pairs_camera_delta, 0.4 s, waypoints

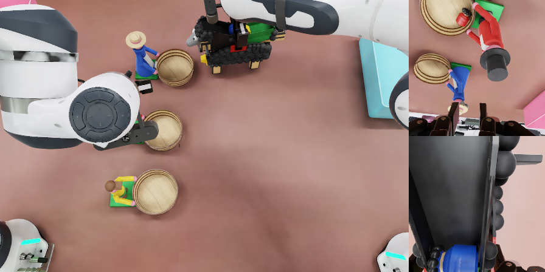R 97 -296 927, 3 37 93, -15 -92 37, 73. L -188 -111 706, -18 -24 95, -97 22 -12, 24. Camera 896, -2 -36 -93

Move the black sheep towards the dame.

R: position x=-3 y=+2 z=+15 rotation rx=+0.5 ry=-0.6 rz=+0.6 grip=-41 | L: position x=+0 y=+0 z=+0 rotation rx=+0.0 ry=+0.1 rz=+0.1 grip=-1
